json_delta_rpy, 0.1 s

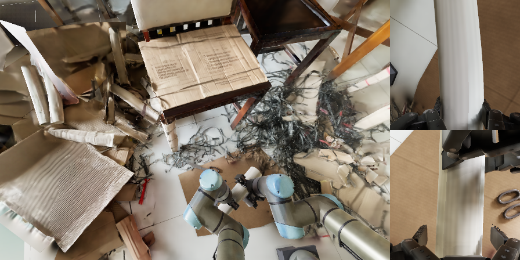R 364 -79 134, 0 9 -100, 77 64 6, 88. L 309 1 132, -34 -39 -86, 69 51 -51, 52. Camera 395 207 980, 34 -9 -94, -12 -99 5

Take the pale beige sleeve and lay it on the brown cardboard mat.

{"right": {"position": {"x": 0.2, "y": -0.2, "z": -1.3}}, "left": {"grip": 0.58}}
